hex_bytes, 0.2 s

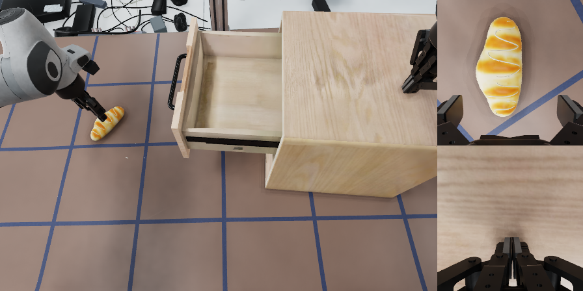R 341 440 323, 0 100 1, 0 1 -100, 1. L -406 691 440, 7 100 -5, 83 -8 -56, 85. Camera 791, -4 91 42, 100 5 0

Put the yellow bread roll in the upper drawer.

800800800800800800FEC7F77EC8488487ED818000
